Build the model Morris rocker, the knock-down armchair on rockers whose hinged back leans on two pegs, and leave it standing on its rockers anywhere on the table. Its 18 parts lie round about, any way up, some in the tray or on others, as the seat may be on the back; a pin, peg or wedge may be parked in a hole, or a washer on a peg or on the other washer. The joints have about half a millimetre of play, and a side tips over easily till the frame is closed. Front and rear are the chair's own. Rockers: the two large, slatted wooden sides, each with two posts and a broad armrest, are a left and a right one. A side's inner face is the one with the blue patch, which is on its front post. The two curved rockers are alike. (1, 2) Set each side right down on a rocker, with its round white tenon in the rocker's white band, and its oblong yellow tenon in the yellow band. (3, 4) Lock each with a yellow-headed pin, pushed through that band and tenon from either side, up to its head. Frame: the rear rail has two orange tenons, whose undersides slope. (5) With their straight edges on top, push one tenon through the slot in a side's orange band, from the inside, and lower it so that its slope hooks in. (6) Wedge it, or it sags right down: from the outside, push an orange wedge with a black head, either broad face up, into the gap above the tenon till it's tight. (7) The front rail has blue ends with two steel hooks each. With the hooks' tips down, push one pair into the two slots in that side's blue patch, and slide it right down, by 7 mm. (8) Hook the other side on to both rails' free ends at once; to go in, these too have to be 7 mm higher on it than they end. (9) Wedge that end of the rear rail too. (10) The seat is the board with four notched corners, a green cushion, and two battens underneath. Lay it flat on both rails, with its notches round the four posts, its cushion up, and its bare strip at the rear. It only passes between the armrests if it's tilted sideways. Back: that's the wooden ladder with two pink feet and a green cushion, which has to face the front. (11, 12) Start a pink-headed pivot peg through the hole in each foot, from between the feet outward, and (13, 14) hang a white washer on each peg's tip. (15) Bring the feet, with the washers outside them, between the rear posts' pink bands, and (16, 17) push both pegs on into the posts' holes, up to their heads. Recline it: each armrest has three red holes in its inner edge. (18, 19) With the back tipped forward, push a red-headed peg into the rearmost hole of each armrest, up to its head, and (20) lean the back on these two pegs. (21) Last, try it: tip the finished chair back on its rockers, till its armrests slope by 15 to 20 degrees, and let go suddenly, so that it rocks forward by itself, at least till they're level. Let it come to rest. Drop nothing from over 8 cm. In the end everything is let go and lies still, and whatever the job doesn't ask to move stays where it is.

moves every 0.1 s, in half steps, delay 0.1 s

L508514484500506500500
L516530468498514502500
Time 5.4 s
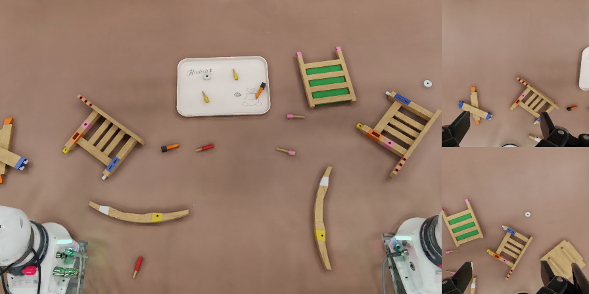C570 R646640399502600494598497482085e635591287 L375641401500600493600500501085e370592288

L528548448498522502500
L536558432500528502500
L536554426502530504500
L535554418502530504500
L533556416502532504500
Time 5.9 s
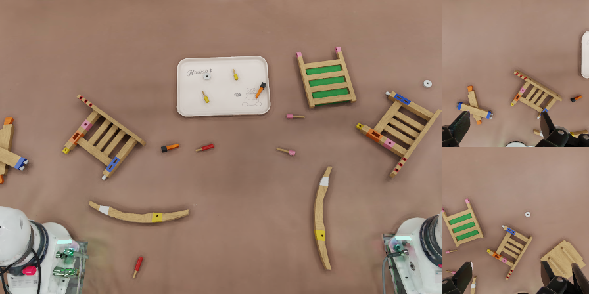C570 R646640399502600494598497482085e635591287 L381651393498599490599500487085e371590282

L531558414504532504500
L531562416504534506467
L531564416504534506467
L531562416504534506467
L529562416504534506481
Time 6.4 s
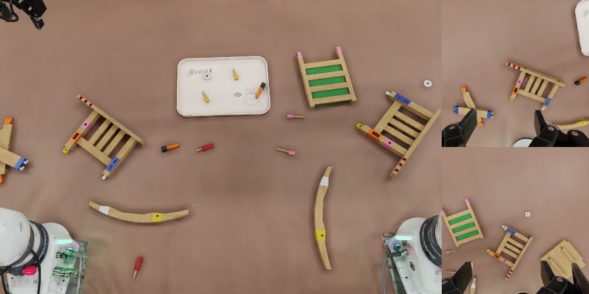C570 R646640399502600494598497482085e635591287 L388663380496599489595501470057e371589270

L529562418504534506495
L527560420504534506500
L527560420504536506500
L527560422504536506500
L527560422504534506500
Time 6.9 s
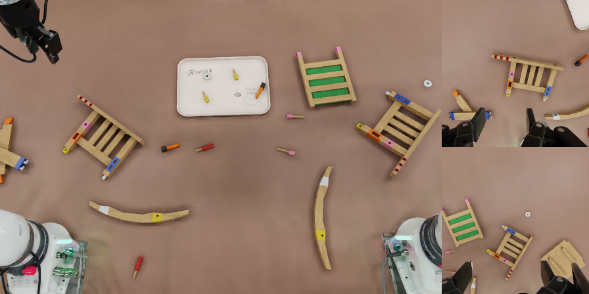C570 R646640399502600494598497482085e635591287 L395675366492599488588502452052e371590260

L527558422504534506500
L526558424504534504500
L526556424506536504500
L528558424506536504500
L528558424504534504500
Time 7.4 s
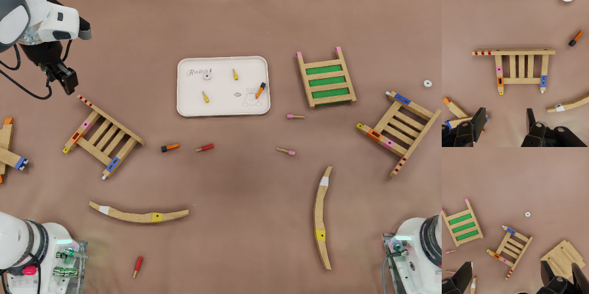C570 R646640399502600494598497482085e635591287 L401687354487599489577503436052e369591252

L530558424504534502500
L530556424504534502500
L532556426504534500500
L532556424504534500500
L534556424502534498500
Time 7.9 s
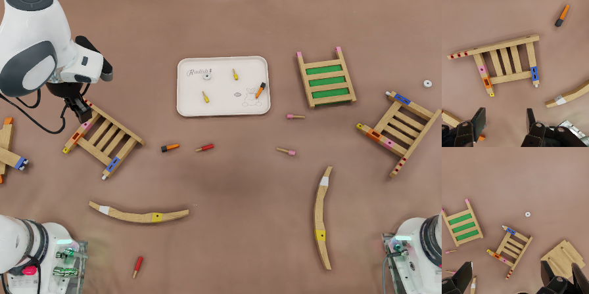C570 R646640399502600494598497482085e635591287 L407699341482598491563504422052e367592247

L537558422502534498500
L539558422502532498500
L538558424502532498500
L538556424502532496500
L536556424500534496500
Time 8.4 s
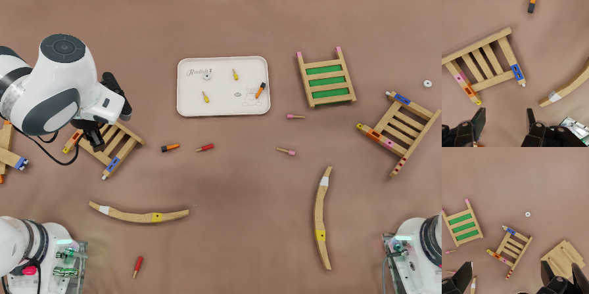C570 R646640399502600494598497482085e635591287 L414711328478597493547504412052e366592245

L536556424500534496500
L536558426500532498500
L536558426500532498500
L538562426498532498500
L540564426496532498500
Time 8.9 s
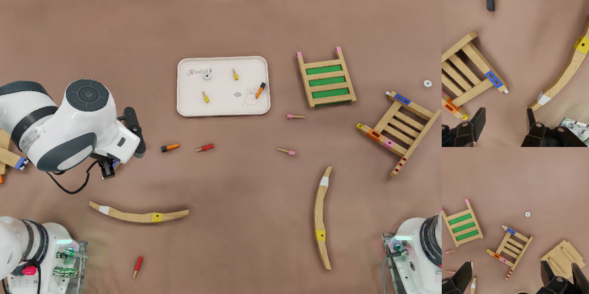C570 R646640399502600494598497482085e635591287 L420721316476597497529505404052e365592246

L542568426496532500500
L544570424494532500500
L545570422494532500500
L545570422494532500500
L540568424494528500500
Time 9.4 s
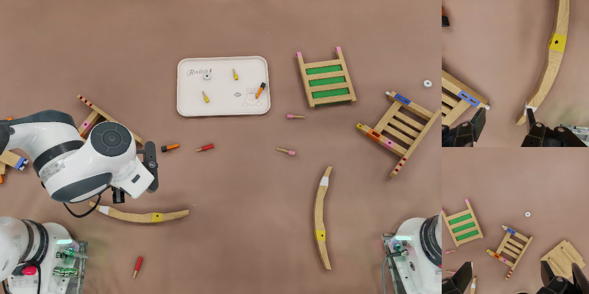C570 R646640399502600494598497482085e635591287 L427733304475597501509503400052e369591251

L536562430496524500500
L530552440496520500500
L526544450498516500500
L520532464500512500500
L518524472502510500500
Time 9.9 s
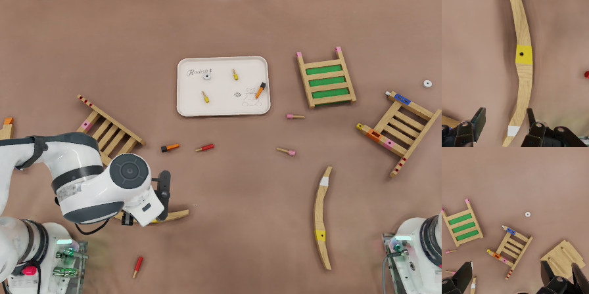C570 R646640399502600494598497482085e635591287 L432742293474597501495500400052e376590258

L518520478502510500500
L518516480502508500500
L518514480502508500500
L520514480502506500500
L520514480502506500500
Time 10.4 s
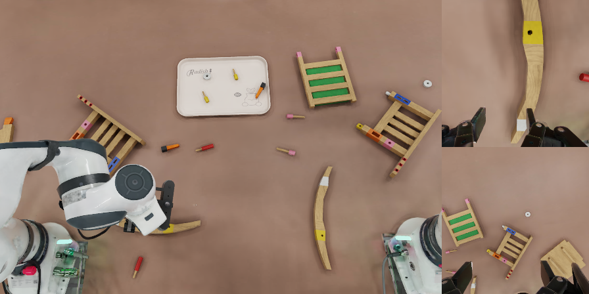C570 R646640399502600494598497482085e635591287 L433745290474597502490499400052e380590262

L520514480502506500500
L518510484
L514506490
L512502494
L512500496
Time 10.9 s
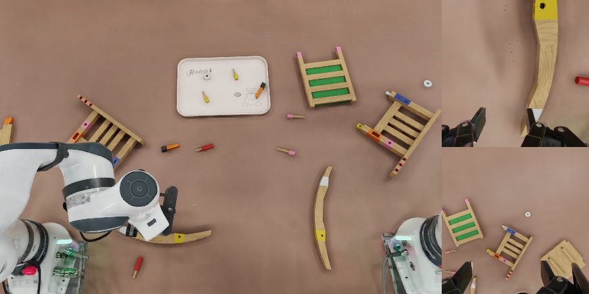C570 R646640399502600494598497482085e635591287 L434747288473596502488498401052e382590264

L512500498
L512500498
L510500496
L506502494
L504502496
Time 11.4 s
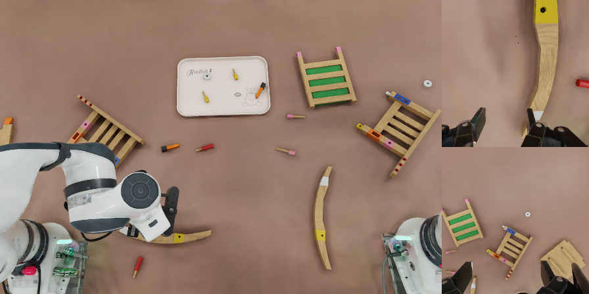C570 R646640399502600494598497482085e635591287 L435747288474597503488500401052e382590264

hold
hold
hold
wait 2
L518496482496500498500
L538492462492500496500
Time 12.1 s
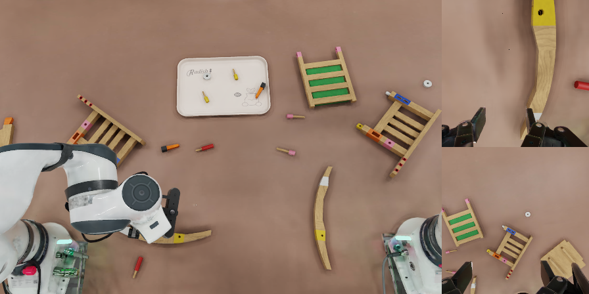C570 R646640399502600494598497482085e635591287 L436747288474597503487500401052e383590265

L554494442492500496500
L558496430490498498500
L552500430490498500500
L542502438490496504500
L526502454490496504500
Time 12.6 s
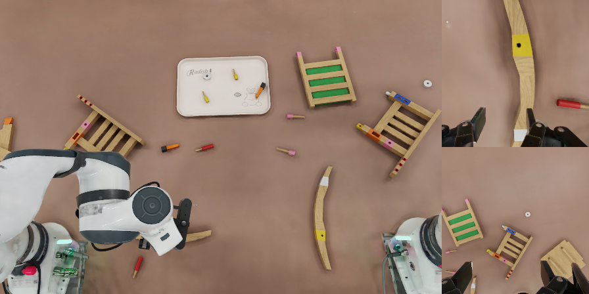C570 R646640399502600494598497482085e635591287 L446746279477597502486498401052e386591267

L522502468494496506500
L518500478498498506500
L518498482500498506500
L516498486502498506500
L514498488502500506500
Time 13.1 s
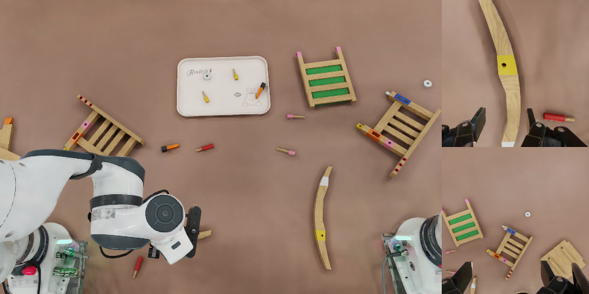C570 R646640399502600494598497482085e635591287 L451747275477597500487497401052e390592270

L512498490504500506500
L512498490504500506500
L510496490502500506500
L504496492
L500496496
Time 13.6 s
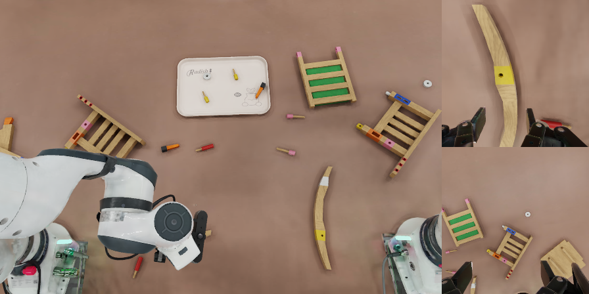C570 R646640399502600494598497482085e635591287 L454747273476597502487499401052e392592273

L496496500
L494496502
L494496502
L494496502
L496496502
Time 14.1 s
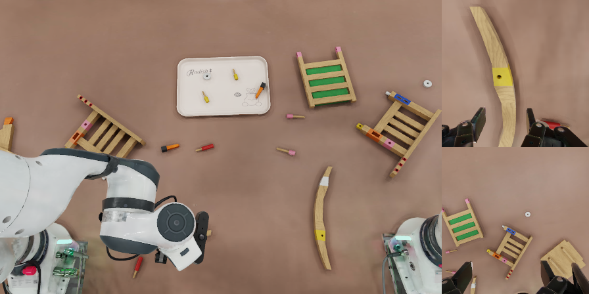C570 R646640399502600494598497482085e635591287 L454747273475597502487499401052e393593273

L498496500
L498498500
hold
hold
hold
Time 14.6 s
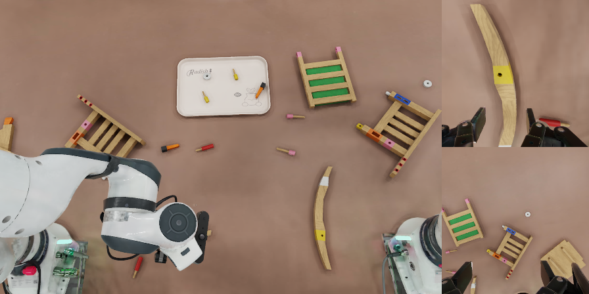C570 R646640399502600494598497482085e635591287 L453747273474597502487499401052e393593274

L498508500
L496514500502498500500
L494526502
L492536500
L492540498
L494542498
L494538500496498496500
